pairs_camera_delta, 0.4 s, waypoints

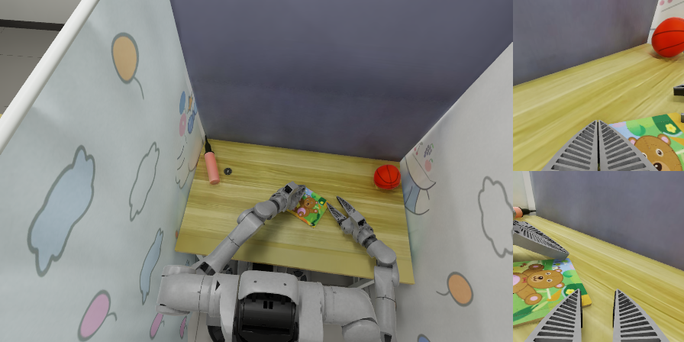R 351 142 1377, -41 -57 71, 87 -48 11, 46. L 217 78 1413, 61 -27 75, 69 64 -34, 0. Camera 1292, 2 -48 -88

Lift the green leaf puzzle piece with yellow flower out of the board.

R: position x=-6 y=+0 z=+3 rotation rx=-0.1 ry=+0.0 rz=+0.0 grip=+1 | L: position x=-7 y=+9 z=+10 rotation rx=-0.8 ry=-1.0 rz=+0.4
